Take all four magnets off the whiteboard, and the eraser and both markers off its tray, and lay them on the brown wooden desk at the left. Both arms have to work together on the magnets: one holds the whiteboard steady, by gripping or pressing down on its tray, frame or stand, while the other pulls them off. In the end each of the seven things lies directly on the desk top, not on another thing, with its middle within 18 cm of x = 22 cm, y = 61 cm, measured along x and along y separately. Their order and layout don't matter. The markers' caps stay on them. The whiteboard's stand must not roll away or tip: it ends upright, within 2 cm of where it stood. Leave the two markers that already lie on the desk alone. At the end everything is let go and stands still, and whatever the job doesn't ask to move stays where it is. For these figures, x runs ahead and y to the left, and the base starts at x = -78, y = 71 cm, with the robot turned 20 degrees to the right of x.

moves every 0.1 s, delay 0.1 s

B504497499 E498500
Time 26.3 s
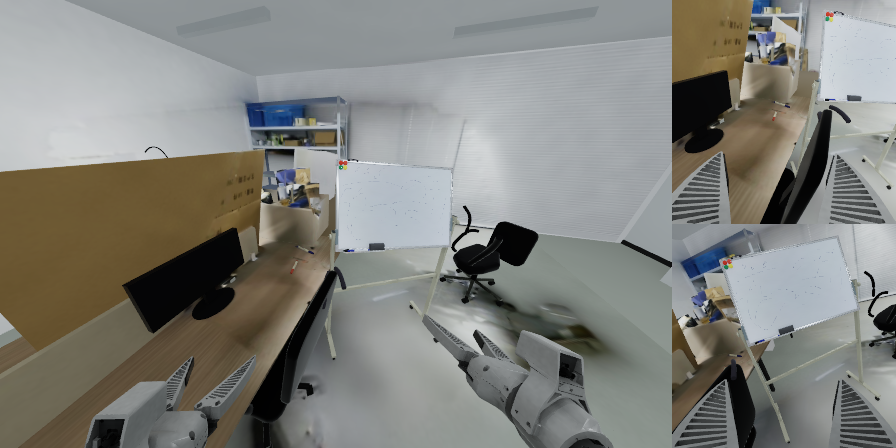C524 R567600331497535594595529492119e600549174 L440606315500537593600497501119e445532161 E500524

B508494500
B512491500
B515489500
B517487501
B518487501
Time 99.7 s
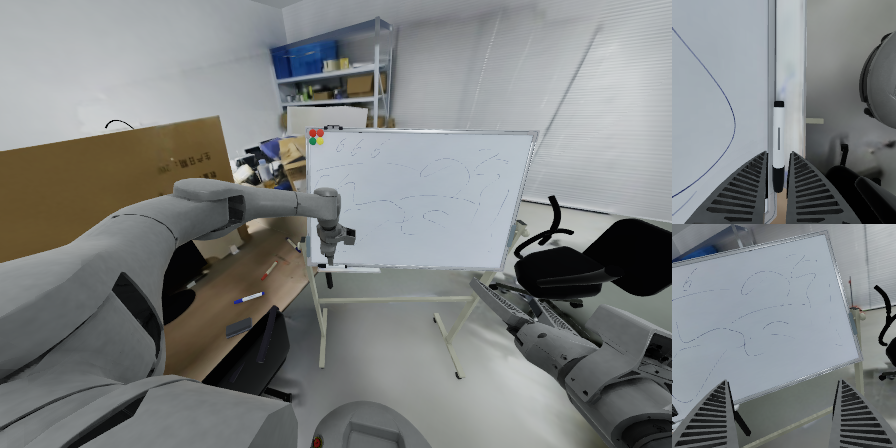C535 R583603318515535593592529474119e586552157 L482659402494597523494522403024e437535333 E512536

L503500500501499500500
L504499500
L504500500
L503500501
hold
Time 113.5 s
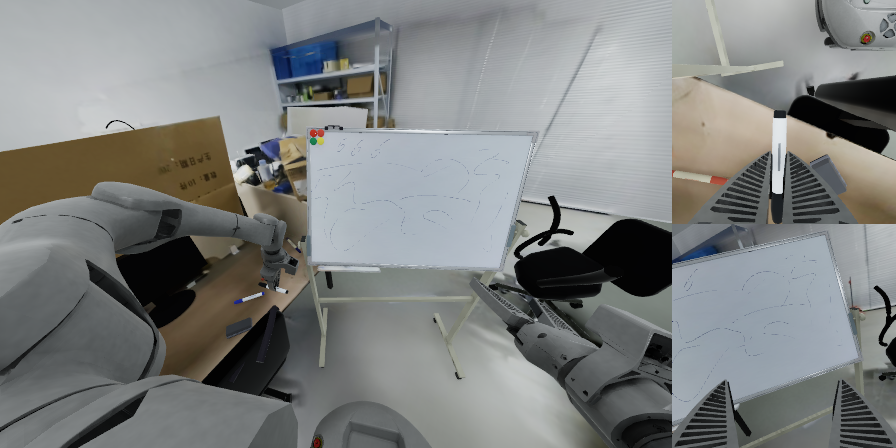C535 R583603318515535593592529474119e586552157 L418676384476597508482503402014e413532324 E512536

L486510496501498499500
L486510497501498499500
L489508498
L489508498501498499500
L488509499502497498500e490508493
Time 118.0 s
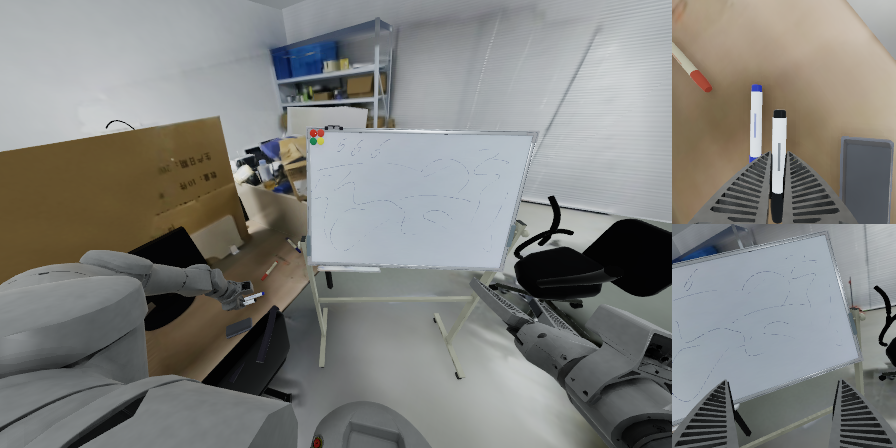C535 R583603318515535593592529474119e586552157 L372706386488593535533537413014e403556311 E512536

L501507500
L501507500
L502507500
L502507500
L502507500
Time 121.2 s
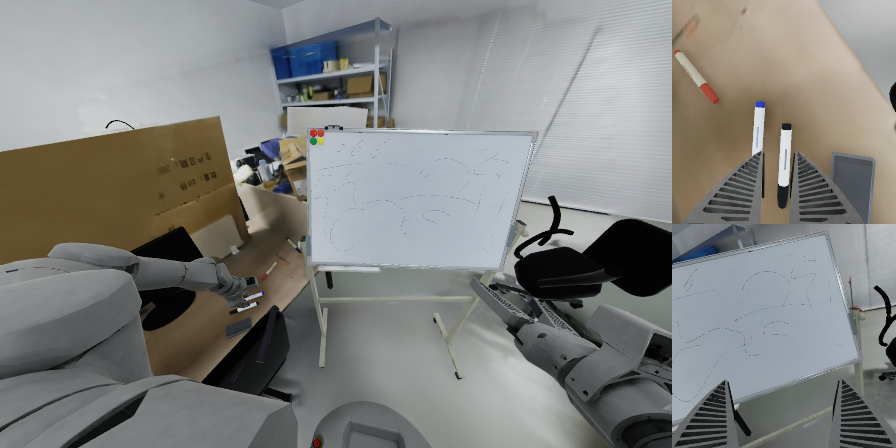C535 R583603318515535593592529474119e586552157 L380698387487593534538537415033e399549309 E512536

L541456517501492499500
L541457517502492499500
L541458516502492500500
L542458515501492500500
L542458516502493499500e506492507
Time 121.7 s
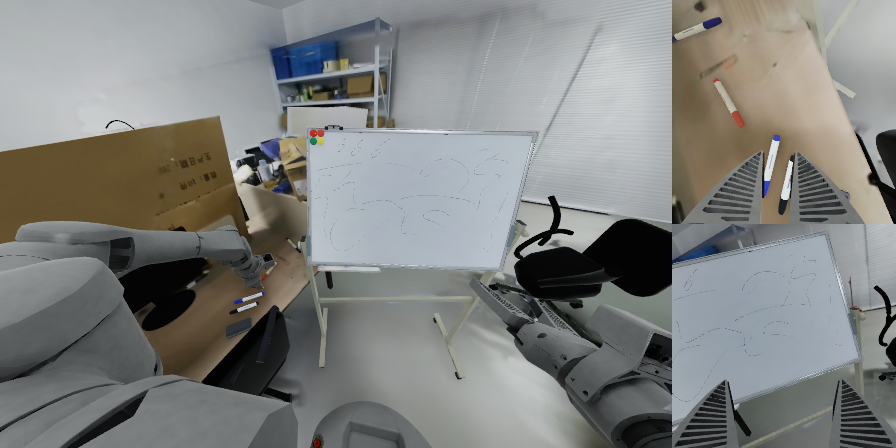C535 R583603318515535593592529474119e586552157 L400678394483593534552538423033e398538310 E512536

L541458516503494499500e506494507
L536465506501494500500
L536462510502495500500
L536456516504496500500
L535456516505497500500
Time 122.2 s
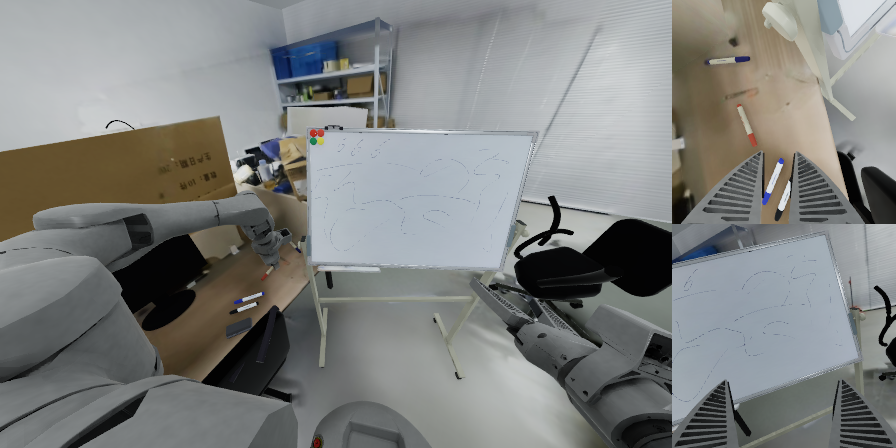C535 R583603318515535593592529474119e586552157 L420656402481591537562540432033e402533314 E512536

L534455517505498499500
L532454517506499499500
L530452519507500499500
L529453519508501499500e508481506
L528451520509501499500e507479505
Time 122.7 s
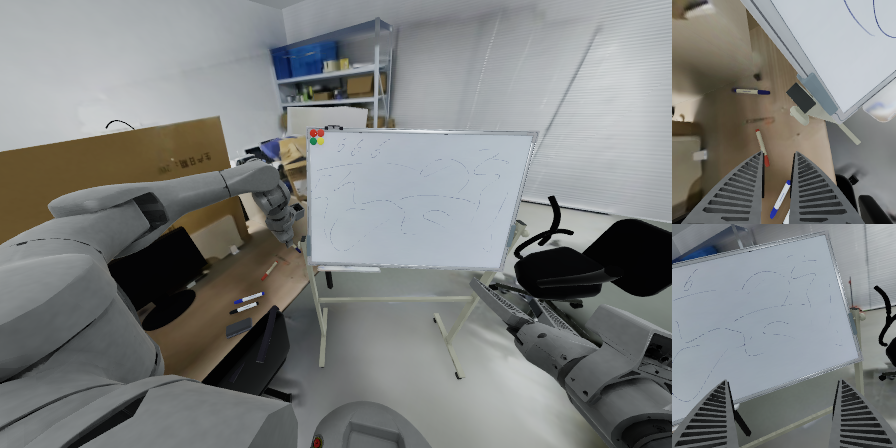C535 R583603318515535593592529474119e586552157 L436633410482587546566545439033e405528317 E512536

L528443526511502499500
L527444525511503499500
L526447522511503499500
L525447522511503499500
L525448522511503498500e505478500
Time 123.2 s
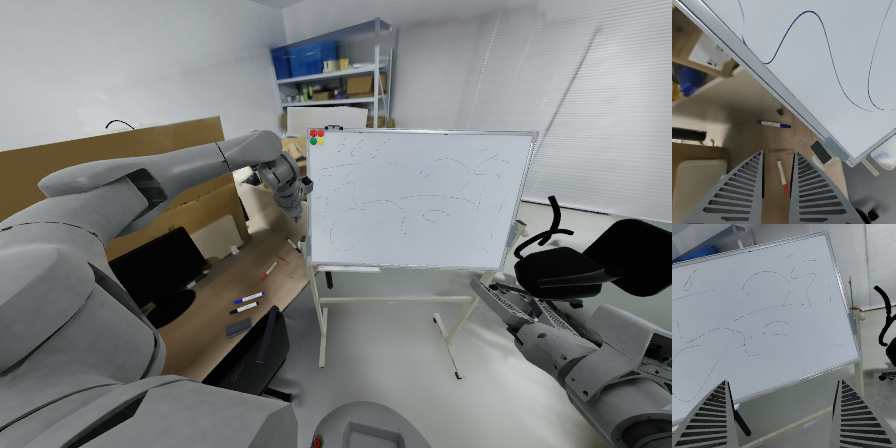C535 R583603318515535593592529474119e586552157 L449607421485578561565554447033e408520318 E512536

L526447522511504498500e506476499
L526441525512504498500
L526443524512503499500
L525445523512503499500
L525446523511503498500
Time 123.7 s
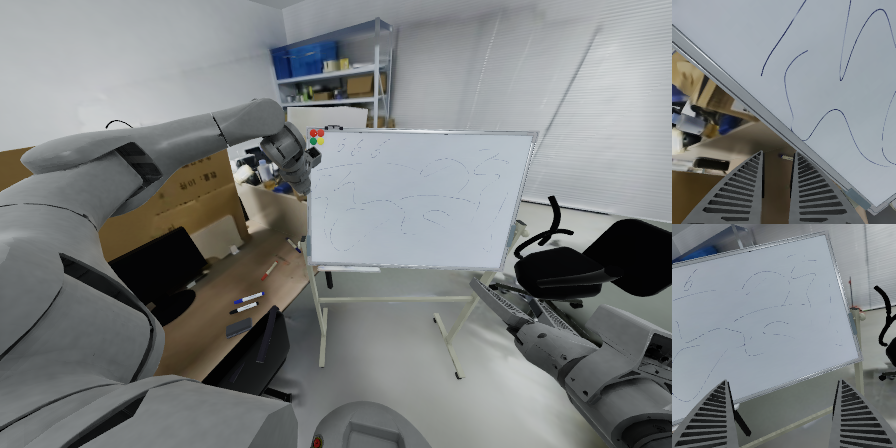C535 R583603318515535593592529474119e586552157 L461582432491566575564561454033e410512318 E512536

L524445524512503499500e510480500
L525445523512503499500e512479500
L525440524512503498500
L524443523512503498500
L525445523512503499500
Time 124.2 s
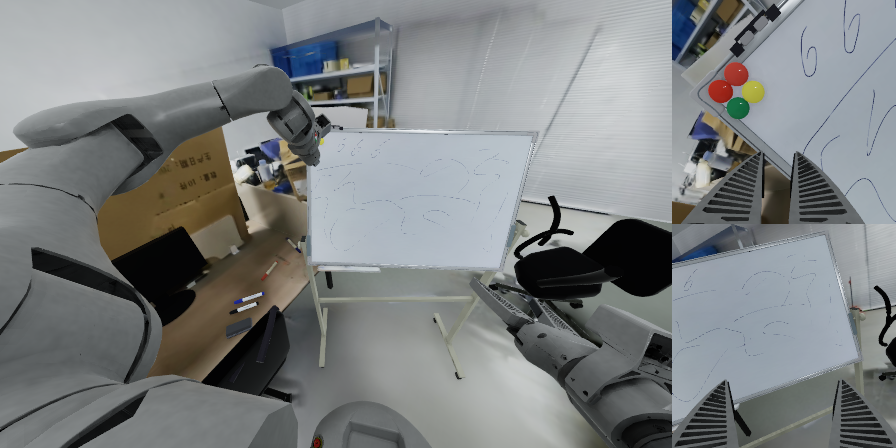C535 R583603318515535593592529474119e586552157 L472556442497550586565567463033e415504319 E512536

L525446522511503499500
L525445522511503498500
L515466513507502499500
L506487504503500500500
L501496501
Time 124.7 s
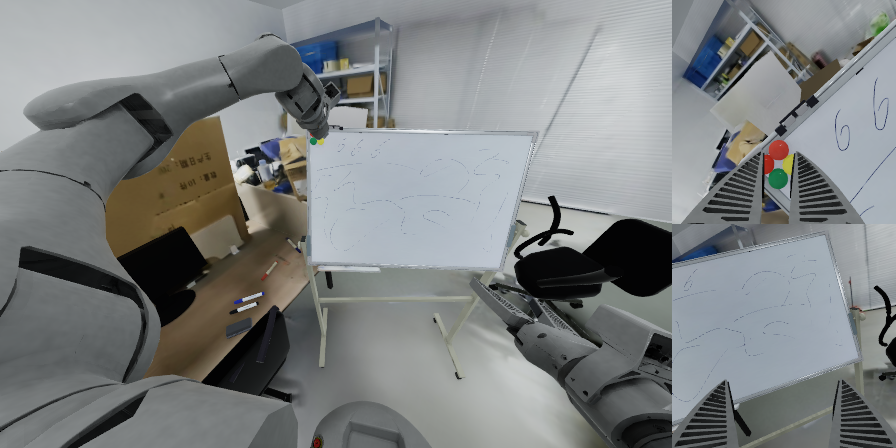C535 R583603318515535593592529474119e586552157 L482535451501537593565570471033e420500320 E512536

L501498500
L501500500
hold
R500501500500500501500e499501500
R501505502501501504500e498506501
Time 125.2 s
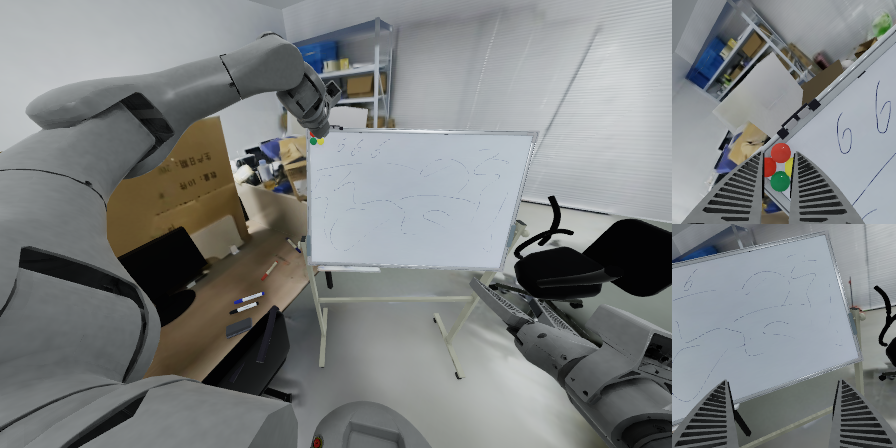C535 R583603318515535593592529475119e586554157 L482534451501536593565571472033e421500320 E512536

R502511504501503508500e496513502
R502515507503505512500e493521504
R502517511504506516500e491528506
R502520515505507519500e489533509
R499522519507507521500e488538513
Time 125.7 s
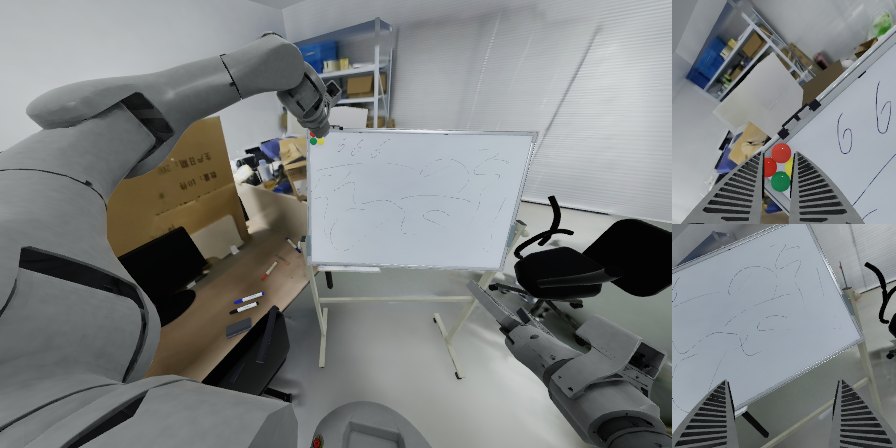C535 R583612320514536592582548469119e583561159 L482534451501536593565571472033e421500320 E512536

R497525524508508524500e487542517
R494526528508508526500e487546522
R489526534509508527500e486548527
R484527539509508528500e486549533
R478527544508508528500e487549539
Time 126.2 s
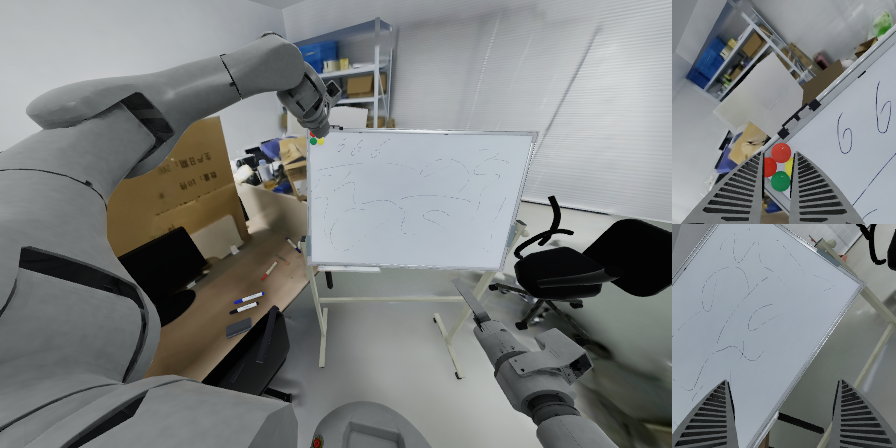C535 R576628332510531594546583468119e576582169 L482534451501536593565571472033e421500320 E512536

R471527548507507528500e489547545
R464526551506506527500e490544550
R458525553505504524500e490541554
R453524553504503521500e492536557
R448523552502502519500e493531560
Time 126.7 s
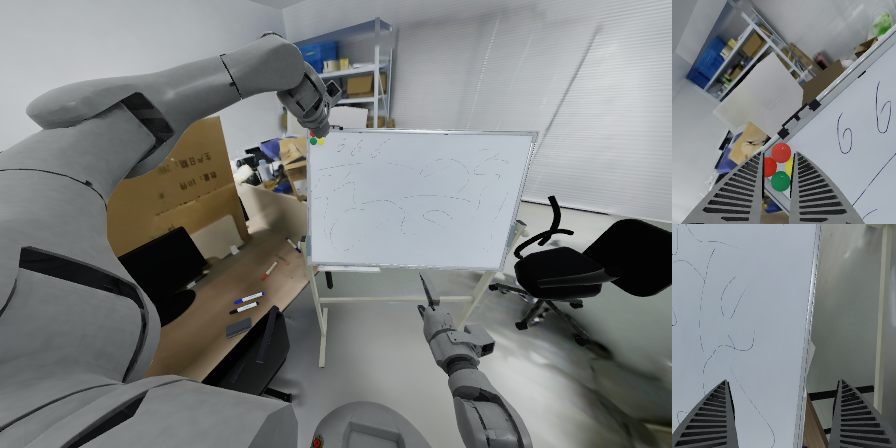C535 R555646353504529596498596471119e570602191 L482534451501536593565571472033e421500320 E512536

R448521550501500515500e495526562
R449518547500499511500e496520562
R454517543499499507500e498515562
R461515540498499503500e499510561
R470514537498498499500e500506558
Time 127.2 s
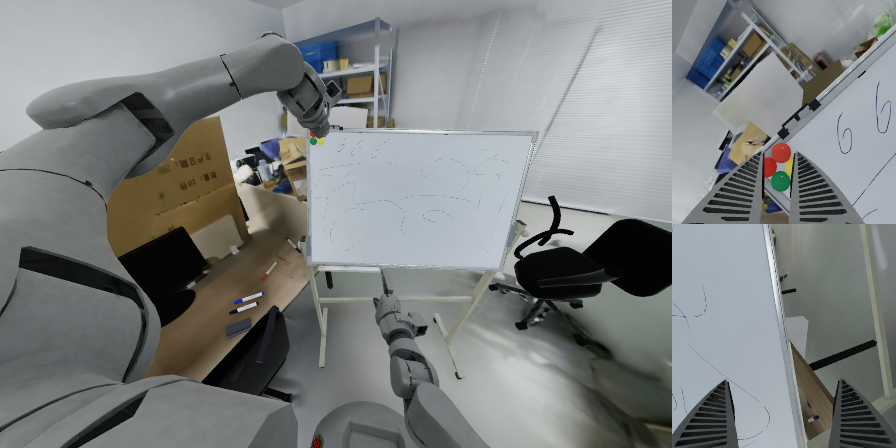C535 R526661372495533594476591467119e568613219 L482534451501536593565571472033e421500320 E512536

R478511534499498497500e500502554
R487509531500499495500e501499550
R495506529500500493500e501496546
R502503528501500492500e501495541
R506499525501500492500e501494534
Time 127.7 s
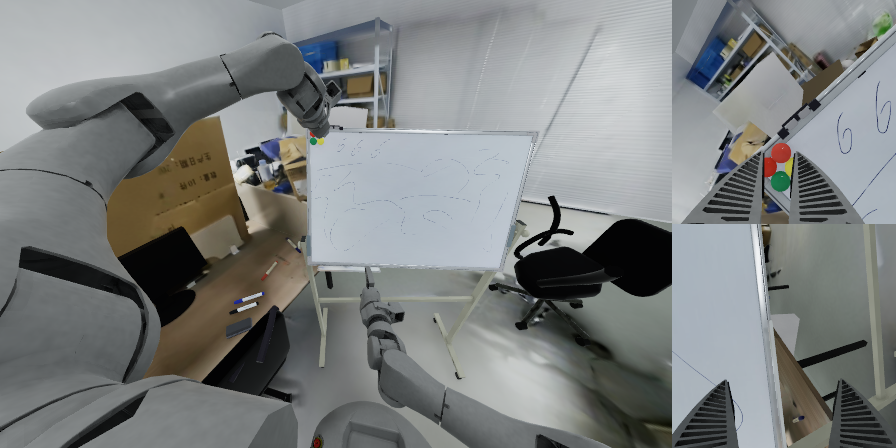C535 R516670384495537593484591463119e568614242 L482534451501536593565571472033e421500320 E512536

R509498521501501493500e501494527
R508498516501501495500e501495520
R505497511501500497500e501497513
R503497506e501499506
R502499502
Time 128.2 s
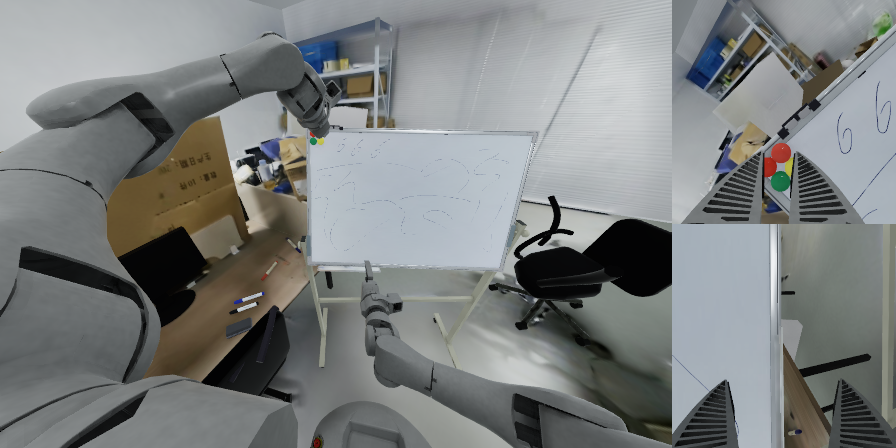C535 R518670391498536593492593463119e569611253 L482534451501536593565571472033e421500320 E512536

hold
hold
hold
R500501505500501500492
R500503509500501500492
R499503512500500500484
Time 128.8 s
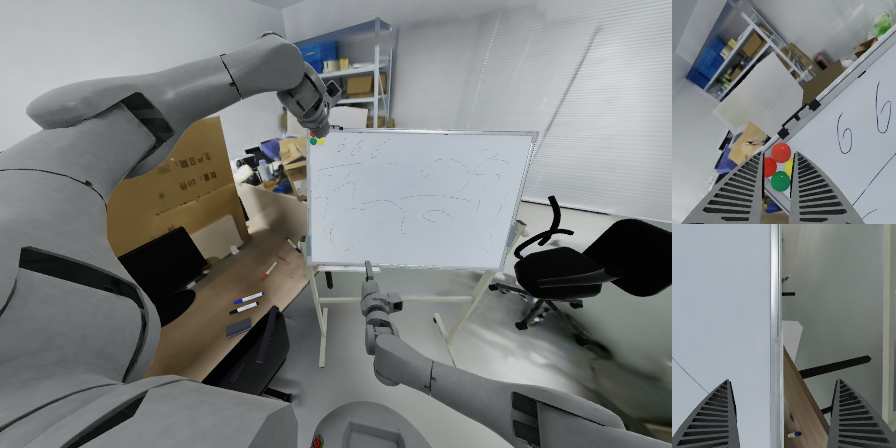C535 R519671392499537593492593463112e568611253 L482534451501536593565571472033e421500320 E512536

R499502512501500500484
R500501513501500500484
R499503512500500501484
R499500508500500501484
R498500507500500500484
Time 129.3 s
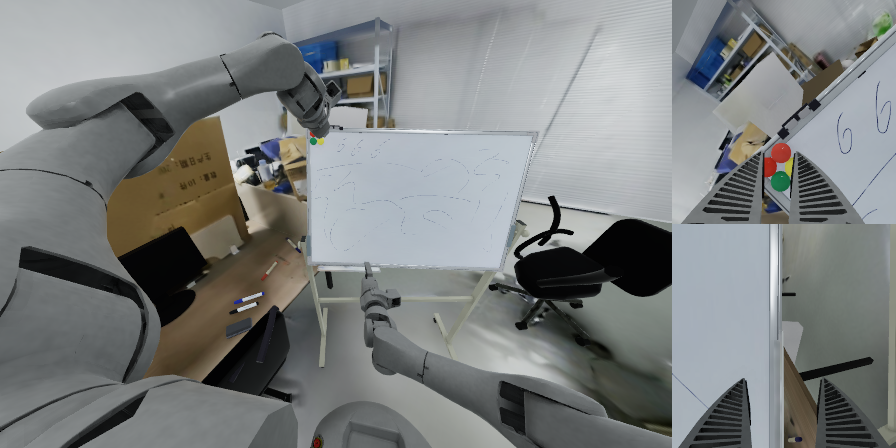C535 R519672397499536593493593464079e565611257 L482534451501536593565571472033e421500320 E512536

R499501508500500500484
R499502508500500501484
R499500505501500501484
R499500505501500500484
R499501505500500500484
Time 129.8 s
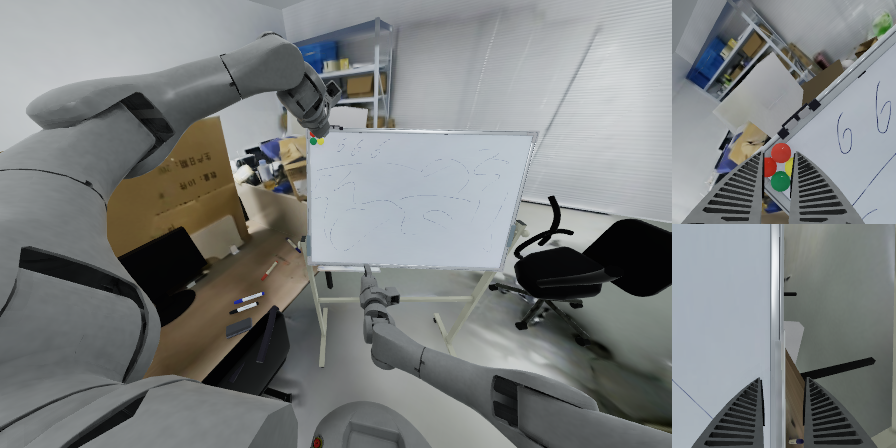C535 R519673400499536593493593464044e563610258 L482534451501536593565571472033e421500320 E512536

R499501506500500501489
R499501506
R499500505
R499499503500500500492
R500499502500500500492
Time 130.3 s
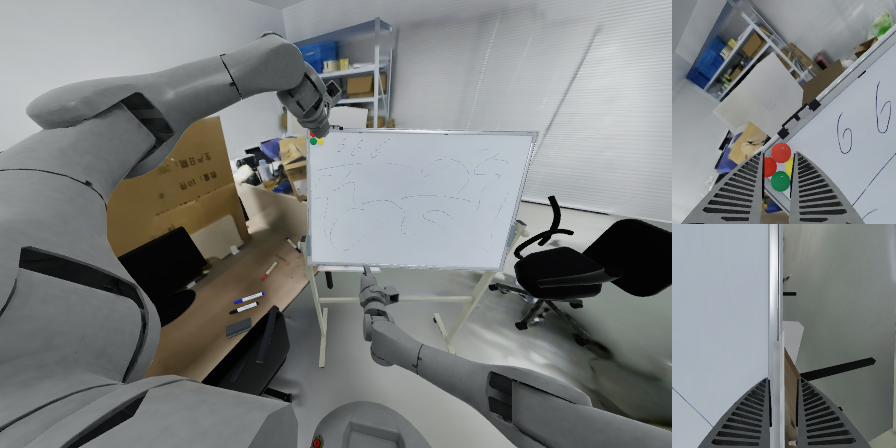C535 R519674402499536593493593464026e562610259 L482534451501536593565571472033e421500320 E512536

R500500501500500500484
R500500501500500501486
R500500501500500501490
R500500501500500500494
R500500500500500500494
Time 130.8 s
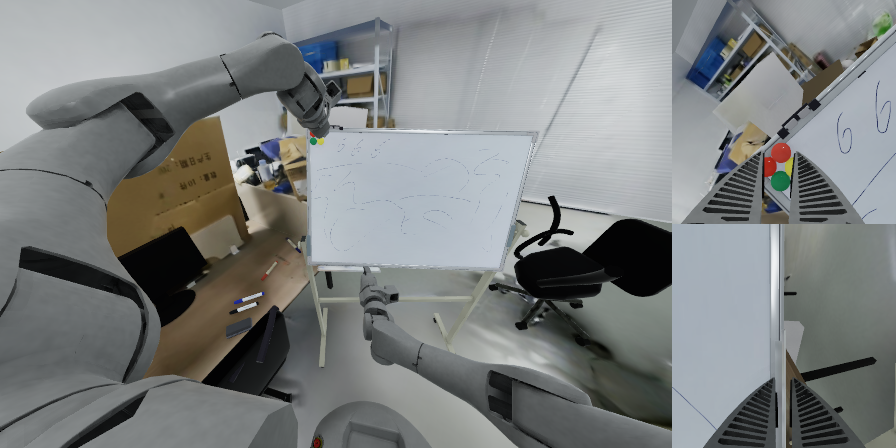C535 R519674402499536593492593464015e562610260 L482534451501536593565571472033e421500320 E512536

R500500500500500500494
hold
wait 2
L501503506
L501505512
L501506513500501500500
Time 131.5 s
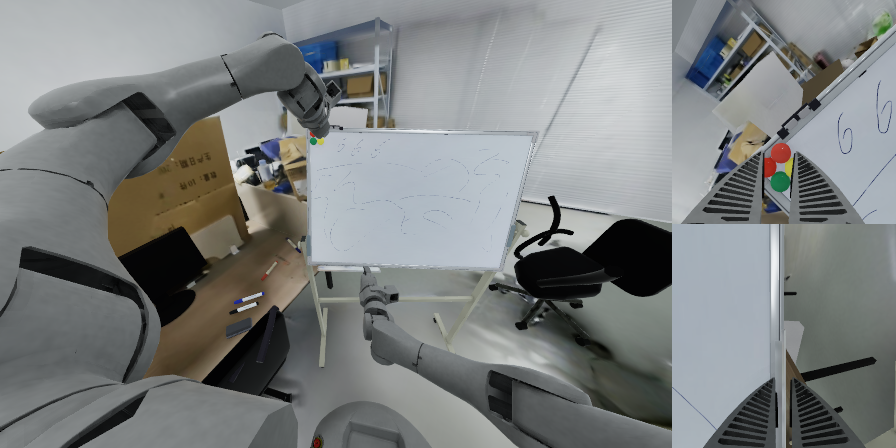C535 R519674402499536593492593464015e562610260 L482535452501536593565571472033e421500320 E512536

L502506513
L502505514
L502505512
L502504510
L501502507e503496500
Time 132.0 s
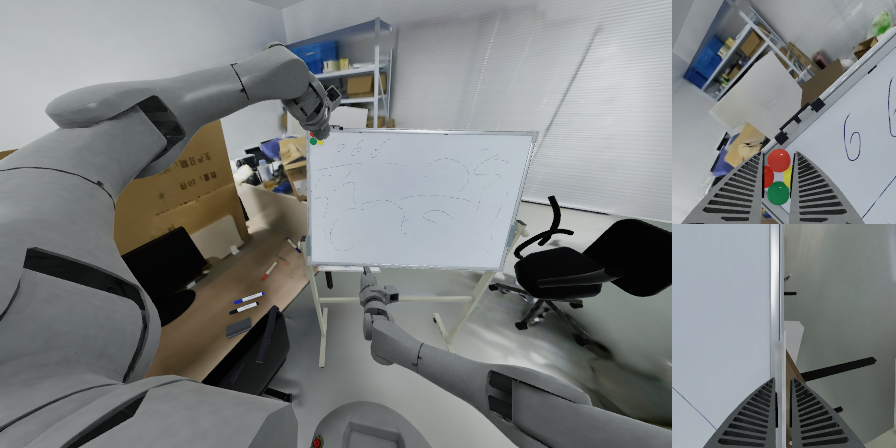C535 R519674402499536593492593464015e562610260 L482538458501537593565571471033e424500322 E512536

L501501503e502496499
L501497501501501500492
L501498501501501500492
L501498501500500500484
L501497501500500500484
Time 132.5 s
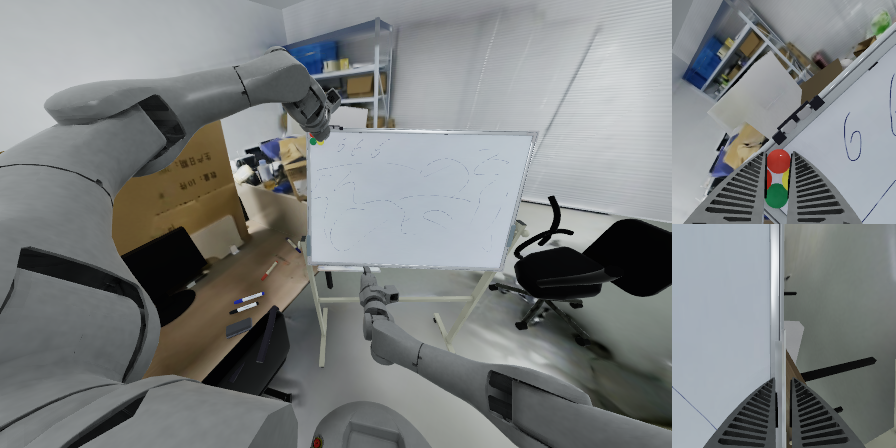C535 R519674402499536593492593464015e562610260 L482539459502537593564571471026e425500322 E512536

L501498501501500500485
L501499501501500500492
L501500501500501500492
L500499497500500500492
L499496494
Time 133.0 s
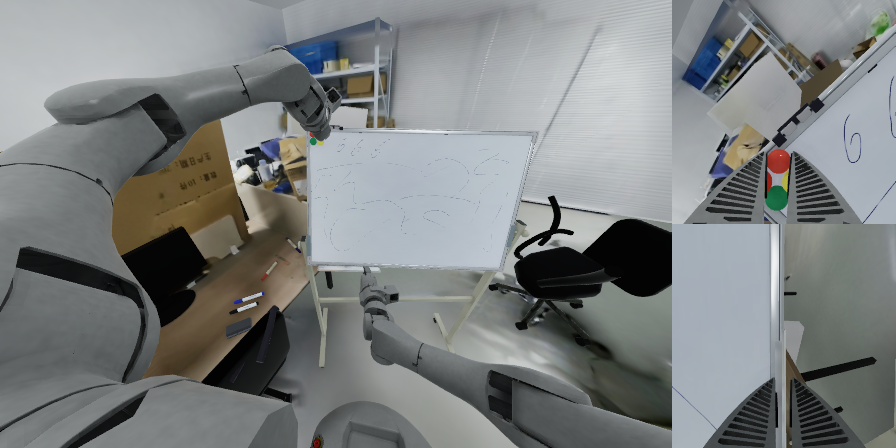C535 R519674402499536593492593464015e562610260 L483538459502536593564571471026e424499322 E512536

L501490484
L499484477
L489476475
L478472475
L469468475
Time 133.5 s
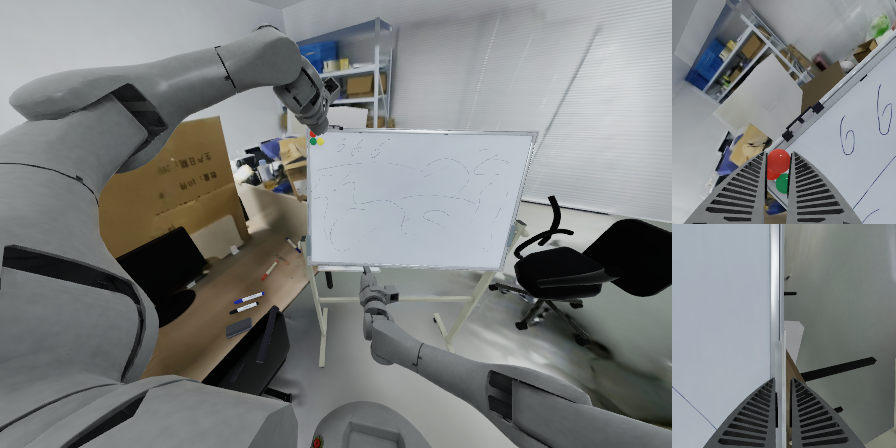C535 R519674402499536593492593464015e562610260 L479529449502536593564571471026e418496316 E512536

L465467476
L463467476e473485469
L463466476e475486467
L478474485
L490489495
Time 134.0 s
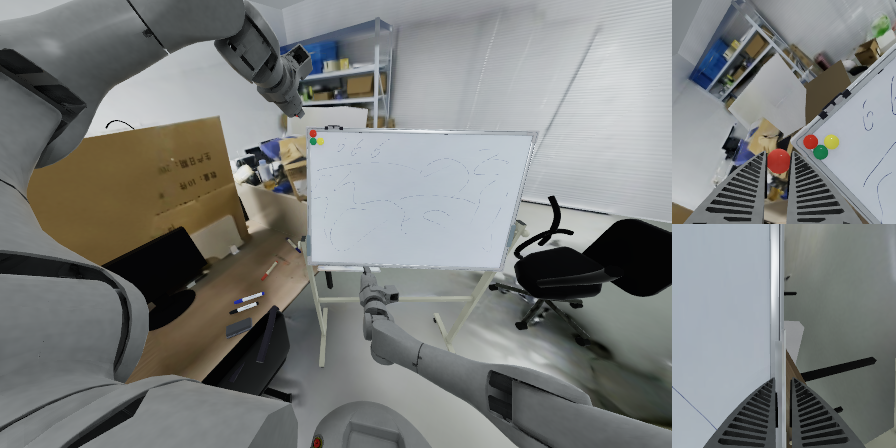C535 R519674402499536593492593464015e562610260 L464514438502536593565571472026e407491305 E512536

L498500499
L498502500
L498502500
L499501500
hold
hold
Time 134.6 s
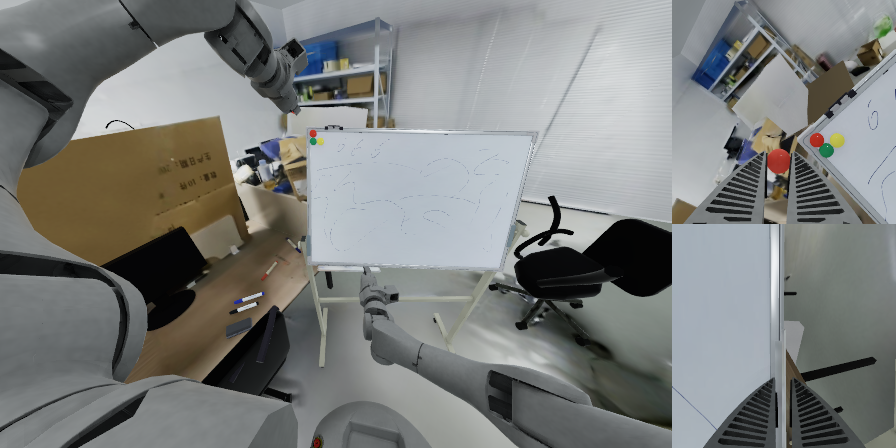C535 R519674402499536593492593464015e562610260 L464514438502536593565571472026e406492304 E512536

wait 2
L497515505498500499490e499504503
L489554517493499497490e499513510
L476607529486496495490e500527519
L461656529481494494490e500541525
L473610516487496496490e499529516
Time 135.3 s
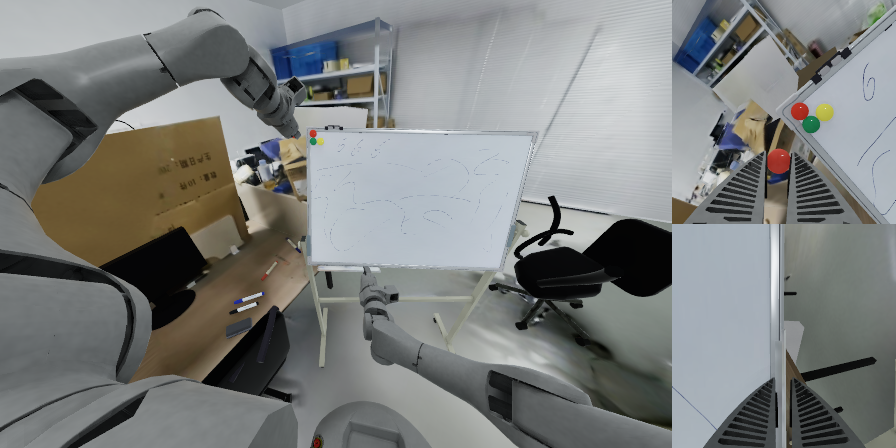C535 R519674402499536593492593464015e562610260 L457543445500548588568564465026e406498308 E512536

L463628504486495497490e497535514
L442678491482494497490e496551516
L453640484485495499490e496540510
L447635466486496500490e495541505
L428668442483497502490e493552502
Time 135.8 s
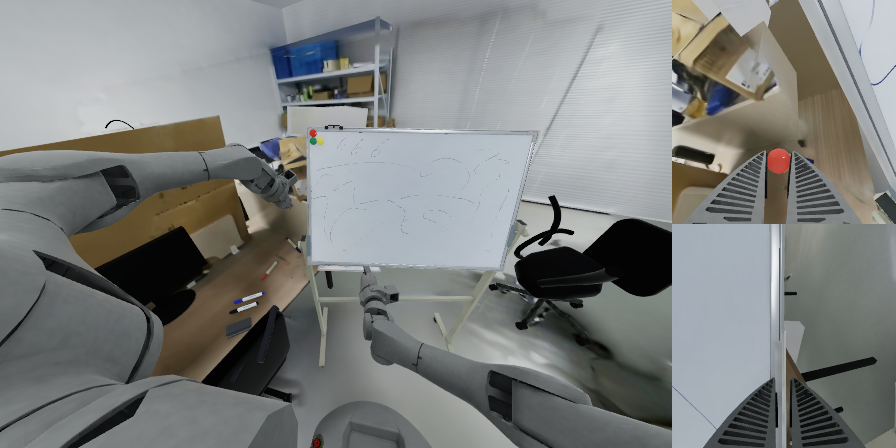C535 R519673402499536593492593464015e562610259 L435612443496569572573552455026e405517315 E512536

L443626447486497502490e494539500
L449604439488499502490e494535496
L440613422486501503490e493539493
L453583437488499503490e495528494
L468553452493500501490e496520494
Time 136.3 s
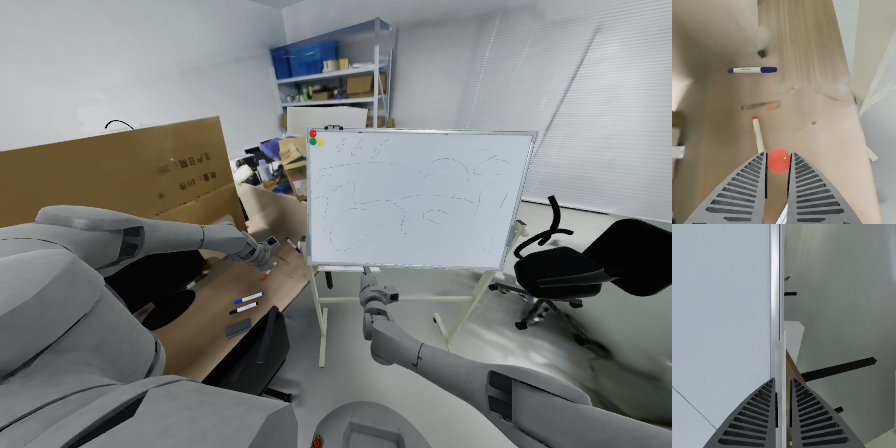C535 R519673402499536593492593464015e562610259 L405675411490585552571542444026e402536314 E512536

L476540462495501501490e496515494
L483525474496500501490e497509496
L497505496
hold
hold
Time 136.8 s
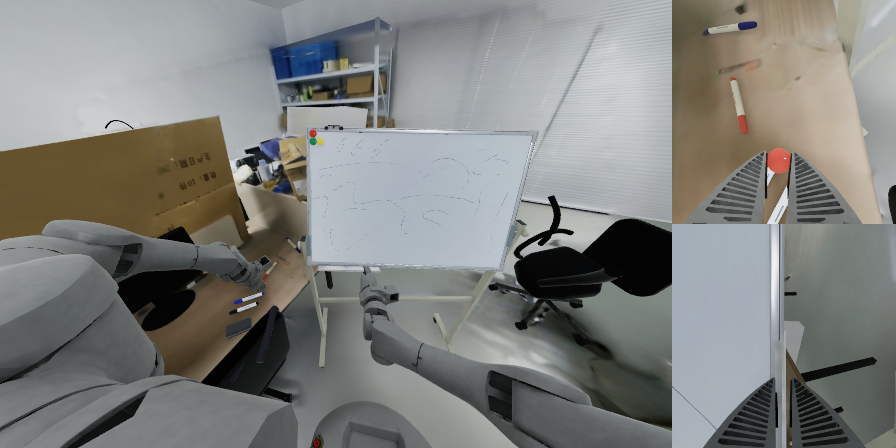C535 R519673402499536593492593464015e562610259 L398688399489588546570540441026e401541313 E512536

hold
hold
hold
L503505503
L505509506501500499490
L509512506
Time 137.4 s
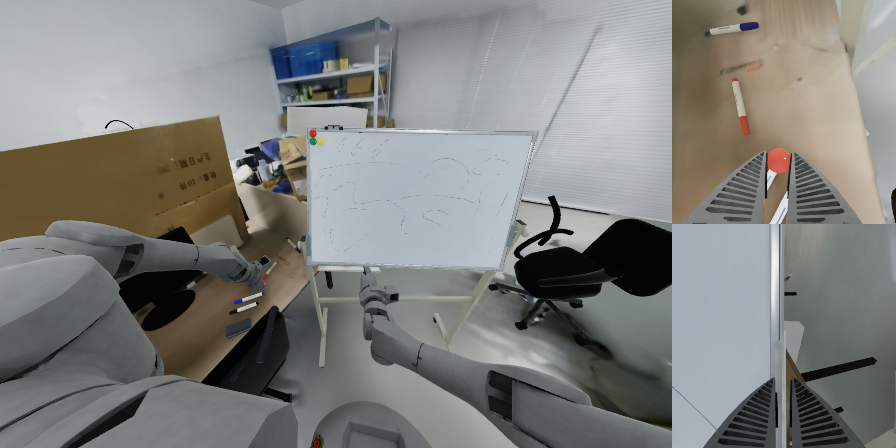C535 R519673402499536593492593464015e562610259 L398689400490588547570540441026e402542313 E512536

L509514505500499498490
L509514505
L508514505
L509512504499499498490
L509512505
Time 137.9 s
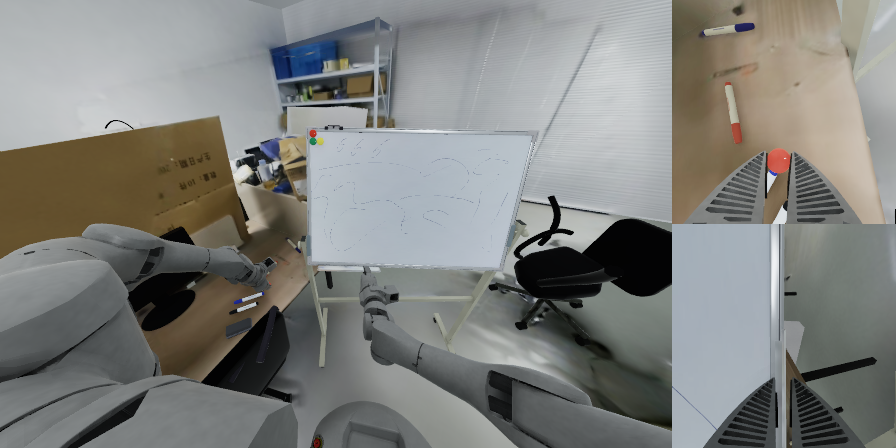C535 R519673402499536593492593464015e562610259 L401695404491588547572539442026e407548317 E512536

L509513505
L510514505500500498490
L510513505
L508512504
L508511504
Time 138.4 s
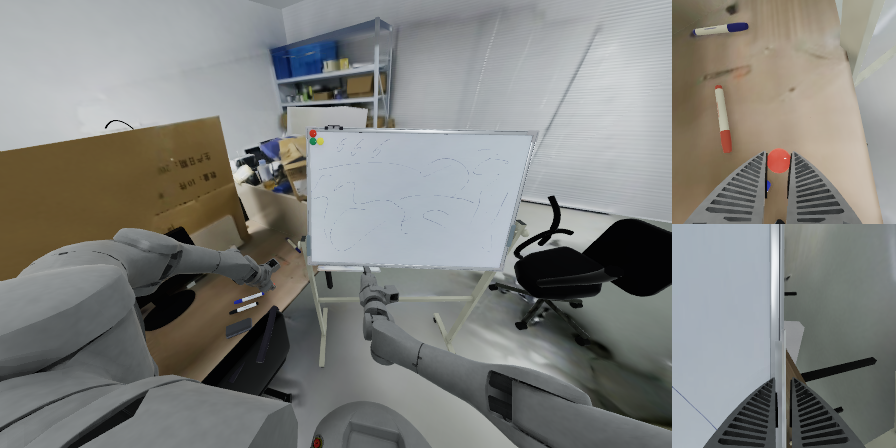C535 R519673402499536593492593464015e562610259 L404700407492588548572538442026e412553320 E512536

L508511504500499498490
L507510503
L505506500
L504506500
L504507502
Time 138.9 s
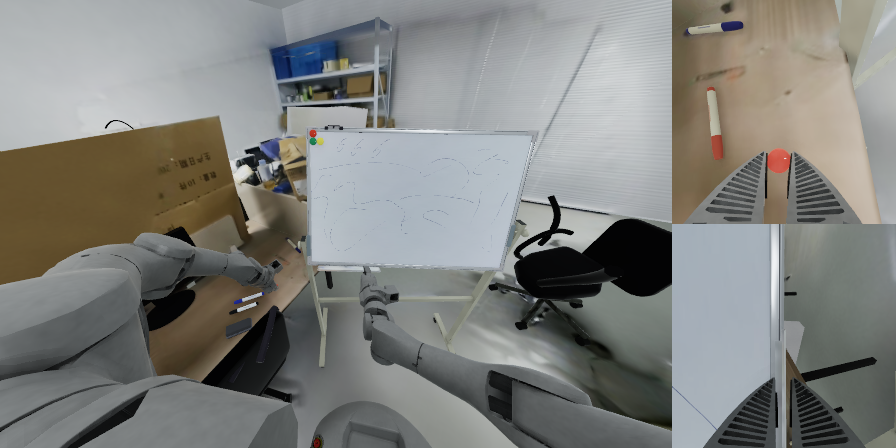C535 R519673402499536593492593464015e562610259 L405704409493588548573537443026e416557321 E512536

L504508501
L505507501
L504507501
L504506501
L504506500
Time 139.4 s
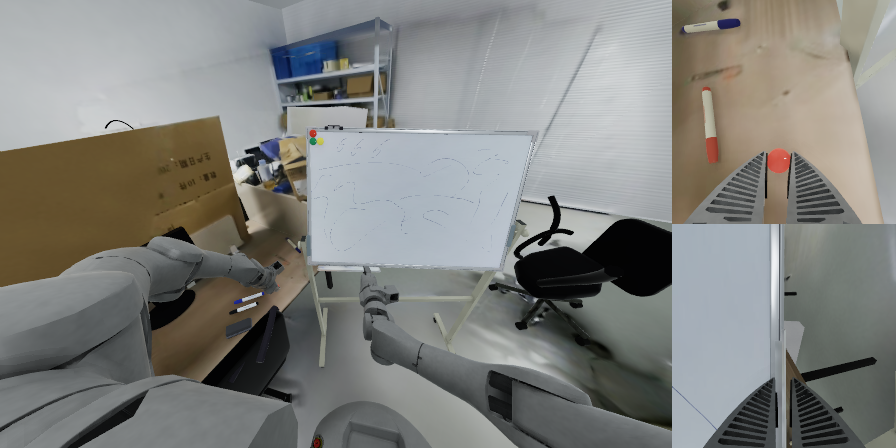C535 R519673402499536593492593464015e562610259 L406707410493588548573537443026e419560322 E512536

L504506501
L504506501
L504506500
L504506500
L504505501
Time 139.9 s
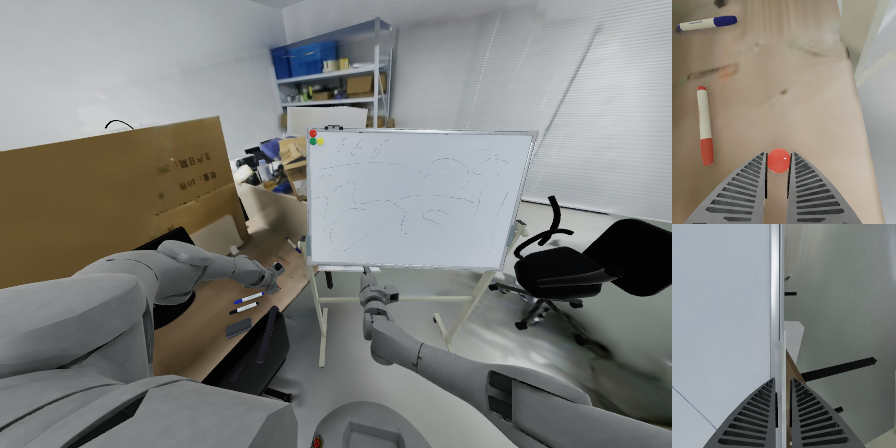C535 R519673402499536593492593464015e562610259 L406709410493588548573537442026e422563322 E512536

L504505501
L504506501
L504505500
L504503500
L503501500
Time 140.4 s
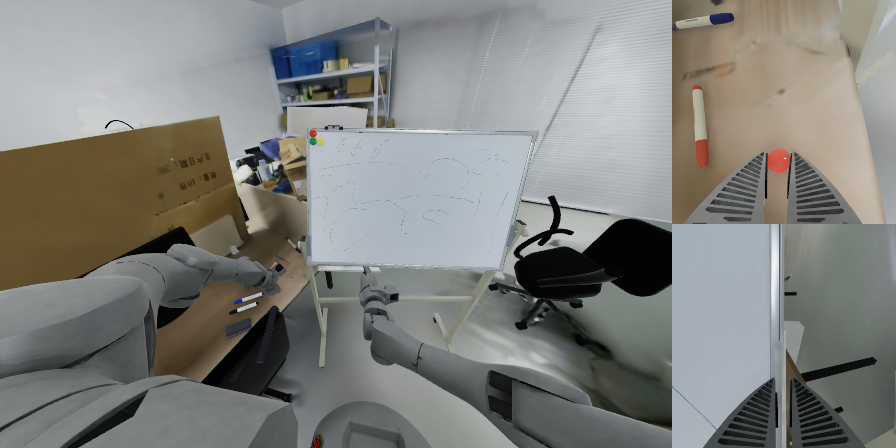C535 R519673402499536593492593464015e562610259 L407711411493588548573537442026e424566322 E512536

L503501500
L503501500
L502501500
hold
hold
